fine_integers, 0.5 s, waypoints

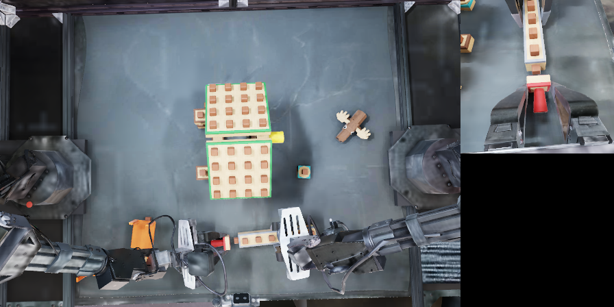R -160 -84 26, -2 21 -98, 100 8 0, 31. L -172 45 21, 5 -81 -59, -100 -7 0, 31. Camera -8 15 856, 7 1 -100, -3 -100 -1
-15977,-8440,2583,-20163,-21836,-2139,3122,-17214,4455,2104,17195,-16024,8725,3055

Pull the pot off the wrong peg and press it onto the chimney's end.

-16073,-8530,2386,-20158,-21829,-2126,0,-16930,3863,2011,17318,-15860,8716,0
